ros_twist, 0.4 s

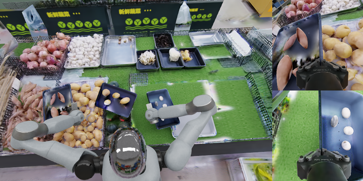R 420 -198 69, 37 -17 -91, 14 -96 23, 5. L 524 499 124, 63 42 -65, 25 -91 -34, 5. Camera -128 -30 1363, 53 -2 -85, -6 -100 -1

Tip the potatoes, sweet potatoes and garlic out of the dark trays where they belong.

right_twist: {linear: {x: 0.083, y: -0.146, z: 0.095}, angular: {x: 0.41, y: -0.16, z: 0.12}}
right_gripper: {position: 0.000}
left_twist: {linear: {x: 0.151, y: 0.211, z: 0.089}, angular: {x: -0.19, y: -0.10, z: 0.05}}
left_gripper: {position: 0.000}
